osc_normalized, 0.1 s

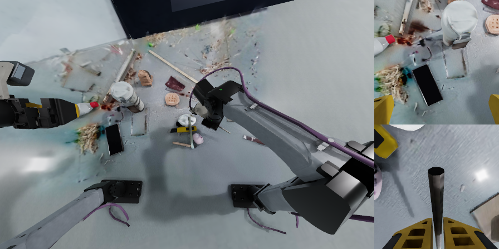R 316 -122 87, 5 -12 -99, 86 -50 10, 6. L 272 350 317, 48 -1 -88, -2 -100 -1, 93. Camera 160 -15 571, 28 3 -96, 3 -100 -2

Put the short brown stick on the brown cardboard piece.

[0.022, -0.073, -0.004, -0.026, -0.015, 0.045, 1.00, 0.000, 0.000, 0.000, 0.000, 0.000, 0.000, -1.00]
